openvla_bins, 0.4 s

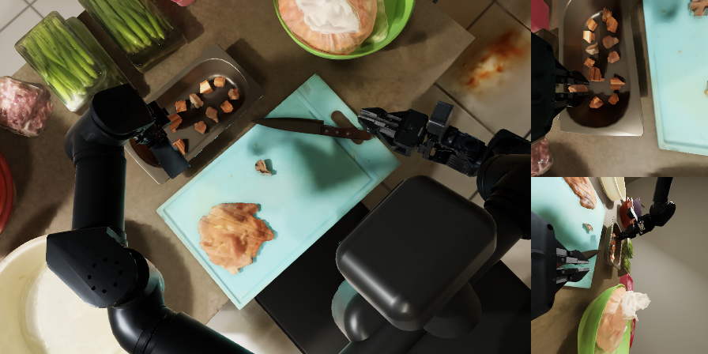R 217 -128 911, -85 -39 35, 47 -86 20, 8. L -255 -119 973, -10 -5 99, -82 57 -5, 15. Camera 1012, 0 -16 -99

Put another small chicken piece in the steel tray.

128 128 128 128 128 128 22 126 127 145 128 128 128 25
